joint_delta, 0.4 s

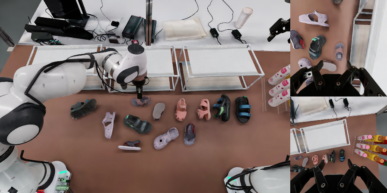R joints -3 6 -4 -81 1 89 -1, 583 -591 483, 6 0 -100, -9 -100 0, 86. L joints -36 26 -12 -98 4 124 -144, 463 56 178, -3 0 -100, 99 10 -3, 85. Camera 6 6 1012, 46 2 -89, 3 -100 0

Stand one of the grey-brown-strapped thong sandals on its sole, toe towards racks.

L485533513516517526461500
